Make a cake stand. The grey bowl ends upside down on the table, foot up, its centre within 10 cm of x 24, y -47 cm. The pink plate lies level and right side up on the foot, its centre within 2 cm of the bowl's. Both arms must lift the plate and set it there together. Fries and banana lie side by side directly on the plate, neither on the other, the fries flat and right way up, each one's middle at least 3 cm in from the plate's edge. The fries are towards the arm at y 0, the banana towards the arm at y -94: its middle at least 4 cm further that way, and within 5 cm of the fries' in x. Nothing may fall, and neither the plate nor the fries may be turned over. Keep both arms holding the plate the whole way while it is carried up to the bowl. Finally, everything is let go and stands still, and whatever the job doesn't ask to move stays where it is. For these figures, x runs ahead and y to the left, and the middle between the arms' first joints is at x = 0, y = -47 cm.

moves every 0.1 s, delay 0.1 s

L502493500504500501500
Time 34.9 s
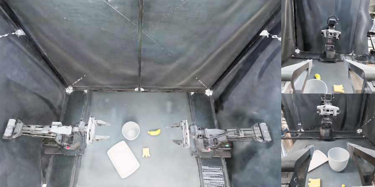C563 R540730307400499503503498600062 L461731311600496500500507600064

L503486500507500503500
L506486500516501511500
L507491500523502518500
L510501503528503526500
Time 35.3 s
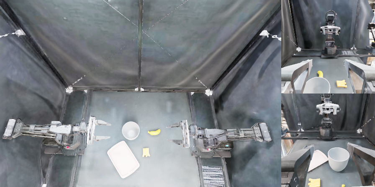C563 R540730307400499503503498600062 L462730311600510499502491600064

L512509504529504532500
L515518505528506537495
L516523505529507539495
L516527506528507541500
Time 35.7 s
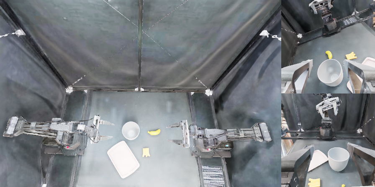C563 R540730307400499503503498600062 L467737312586551503520461590060

L515527505527508541500
L514526506526508540500
L514526506525508540500
L513524506524507539500
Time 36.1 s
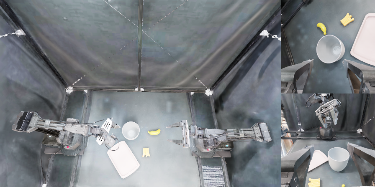C563 R540730307400499503503498600062 L471750314550585519554453570059

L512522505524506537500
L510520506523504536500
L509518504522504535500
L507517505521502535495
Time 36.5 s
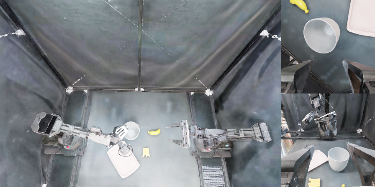C563 R540730307400499503503498600062 L474761315508590543579468553059

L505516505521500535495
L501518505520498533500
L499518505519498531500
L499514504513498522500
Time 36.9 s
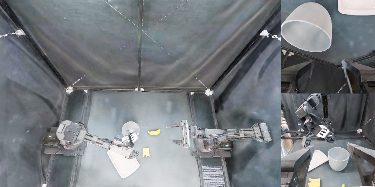C563 R540730307400499503503498600062 L475771317471571564588493547055

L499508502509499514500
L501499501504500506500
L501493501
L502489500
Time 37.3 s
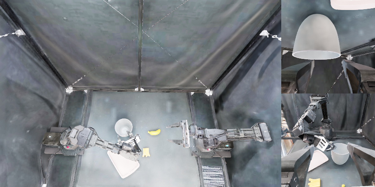C563 R540730307400499503503498600062 L474776317461561569588502548055

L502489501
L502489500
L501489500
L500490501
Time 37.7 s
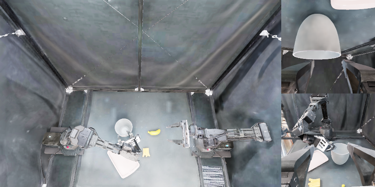C563 R540730307400499503503498600062 L475776318461561569588502548055

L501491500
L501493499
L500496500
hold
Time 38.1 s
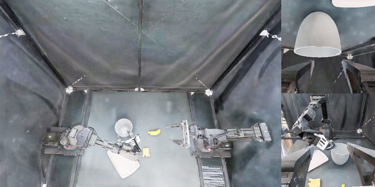C563 R540730307400499503503498600062 L475774317462562569588500548055

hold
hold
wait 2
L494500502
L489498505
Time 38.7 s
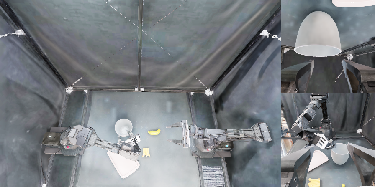C563 R540730307400499503503498600062 L475773318463562569588500548055

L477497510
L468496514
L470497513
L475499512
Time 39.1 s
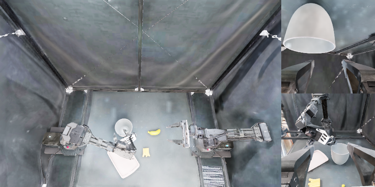C563 R540730307400499503503498600062 L466771321464562569589500546055

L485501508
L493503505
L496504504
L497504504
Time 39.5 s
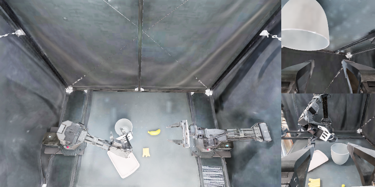C563 R540730307400499503503498600062 L463770322464563569589500546055

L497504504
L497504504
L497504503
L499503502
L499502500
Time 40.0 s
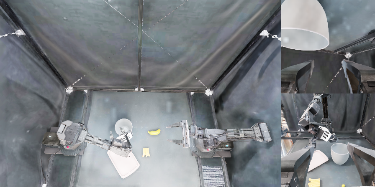C563 R540730307400499503503498600062 L463770323463562569588500547055

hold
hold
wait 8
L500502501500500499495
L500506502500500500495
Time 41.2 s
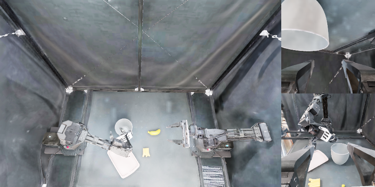C563 R540730307400499503503498600062 L463771323463562569588500547053

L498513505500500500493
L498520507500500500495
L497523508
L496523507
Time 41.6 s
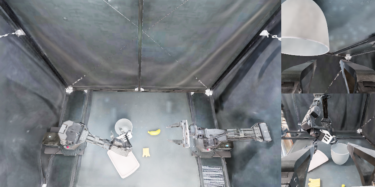C563 R540730307400499503503498600062 L462777324463562569588500548047

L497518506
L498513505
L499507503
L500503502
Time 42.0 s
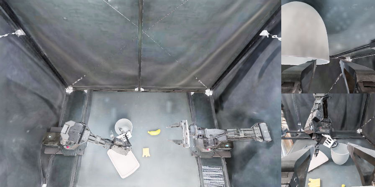C563 R540730307400499503503498600062 L461782326462562569588500548047

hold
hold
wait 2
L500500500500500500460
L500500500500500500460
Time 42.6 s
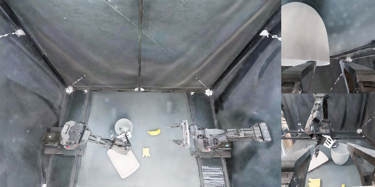C563 R540730307400499503503498600062 L461782326463562569588500548032

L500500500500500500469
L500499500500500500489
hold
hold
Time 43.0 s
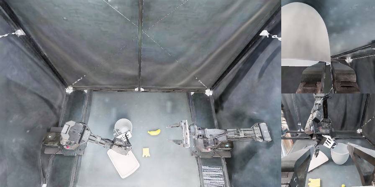C563 R540730307400499503503498600062 L461782326462562569588500548005

hold
L500495500
L501490500499500498496
L504479502496500490496
L508470504493500482496
L513466507489500470496
L517468509485500462496
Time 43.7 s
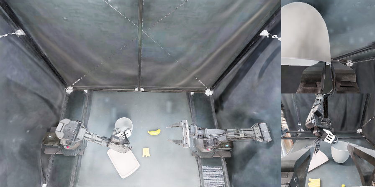C563 R540730307400499503503498600062 L463775327474573564587489548005

L524472511484499456496
L528475513483497455496
L535479515483496455496
L540480517483495455496
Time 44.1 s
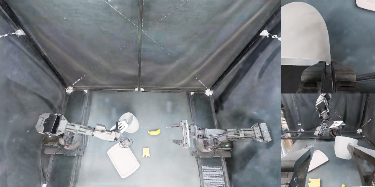C563 R540730307400499503503498600062 L471767332515588546570458557005

L546484521484493456496
L549486523484492456496
L550492524483493459496
L551494524484494460496
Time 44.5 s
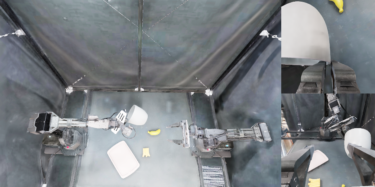C563 R540730307400499503503498600062 L487765340554578532538444573005

L548501524483493463496
L546507522482494465496
L542512520482495467496
L538514519482495468496
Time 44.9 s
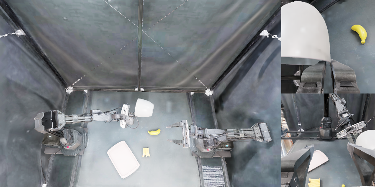C563 R540730307400499503503498600062 L502768348580556523508452587005

L533518516482496469496
L528520515481496469496
L523521512482496469496
L520521511483496469496
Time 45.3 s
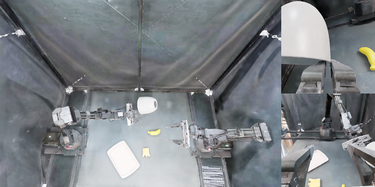C563 R540730307400499503503498600062 L512778354594530518489475596005

L514524508485497471497
L509527507487497473497
L506527506491498480496
L504526504495498486496
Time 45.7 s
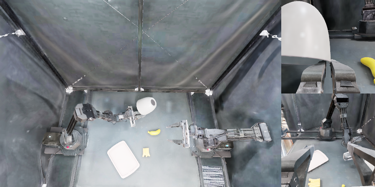C563 R540730307400499503503498600062 L515791355598507519481497598005

L503521504498498492497
L502517503500499495497
L504509501501500496497
L503507501501500497497
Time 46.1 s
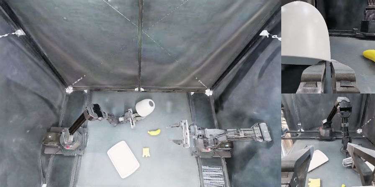C563 R540730307400499503503498600062 L515800355598503520480501598005

L502505501
L500507501
L501504501
L500504501
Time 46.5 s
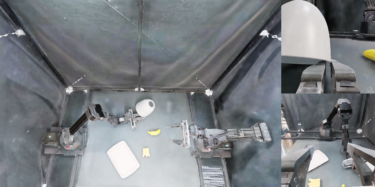C563 R540730307400499503503498600062 L516800356598500520480500598005

L500504501
L500504500
L500504501
L500504501
L500504500
L500503500
